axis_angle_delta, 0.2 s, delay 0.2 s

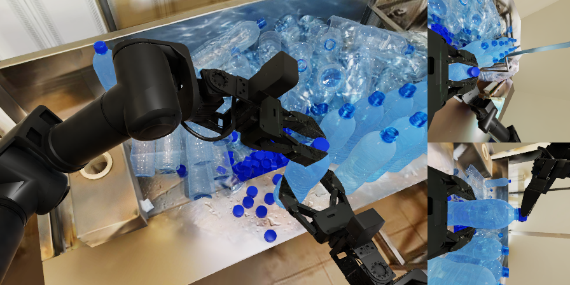R 516 -63 176, 72 68 -13, 69 -72 0, 72. L 505 -81 315, 27 -83 -49, -95 -30 -1, 31. Camera 172 2 797, 47 19 -86, 38 -93 0

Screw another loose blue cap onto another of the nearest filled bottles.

right position: 0.1 0.5 1.6; rotation: 0.56 -0.80 0.22 1.5; gripper: 3.2
left position: 0.0 0.0 -0.6; rotation: -0.98 -0.12 0.16 1.8; gripper: 7.7
